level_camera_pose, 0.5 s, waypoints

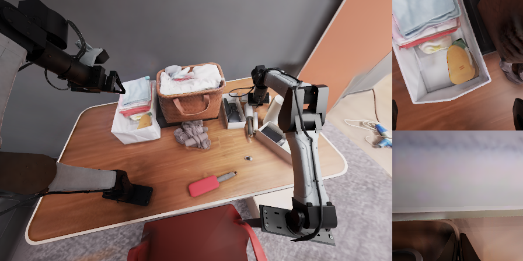R 305 562 558, 18 95 23, 97 -13 -22, 4. L -327 260 380, 7 89 46, 99 0 -15, 98. Camera 579, -7 81 58, 100 8 0
R576641390518595523597487478004 L418565345507589546599500485098

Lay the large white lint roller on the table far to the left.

R579631395518592533597489477000 L426565345520583552597492475098
